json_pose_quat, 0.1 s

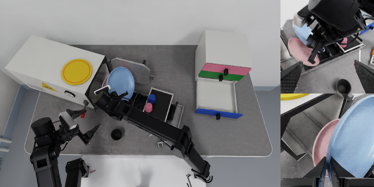R 347 162 208, 68 29 -67, 45 -89 8, 4. L 201 213 292, 64 -65 -41, -71 -70 0, 85. Camera -3 3 982, 42 0 -91, 0 -100 0
{"right": {"position": [0.347, 0.162, 0.208], "rotation": [0.061, -0.884, -0.229, -0.402], "gripper": 0.004}, "left": {"position": [0.201, 0.213, 0.292], "rotation": [0.208, 0.774, -0.325, 0.503], "gripper": 0.085}}

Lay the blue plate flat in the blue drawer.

{"right": {"position": [0.347, 0.163, 0.208], "rotation": [0.062, -0.884, -0.228, -0.403], "gripper": 0.000}, "left": {"gripper": 0.086}}
